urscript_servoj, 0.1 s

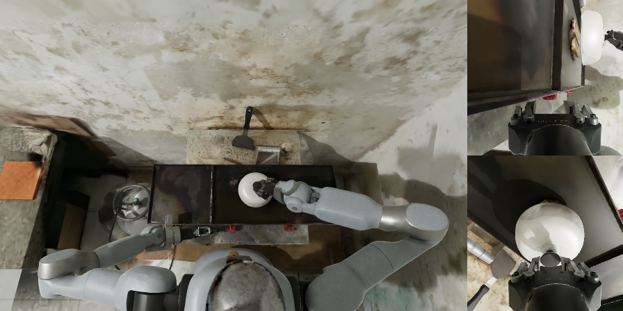R joints 31 32 -89 128 -85 36 -22, 397 -89 183, 35 40 -85, -79 61 -4, 39. L joints 56 -18 45 -105 -108 16 30, 223 77 54, 16 -92 -37, 1 -37 93, 54. Camera 74 30 1326, 38 -1 -93, 1 -100 2
servoj([0.5339, 0.5643, -1.5519, 2.2400, -1.4799, 0.6255, -0.3800]) # right
rq_move(158) # right
servoj([0.9847, -0.3060, 0.7770, -1.8269, -1.8928, 0.2741, 0.5272]) # left
rq_move(120) # left

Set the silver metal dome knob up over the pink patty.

servoj([0.5254, 0.5652, -1.5597, 2.2363, -1.4925, 0.6172, -0.3800]) # right
rq_move(255) # right
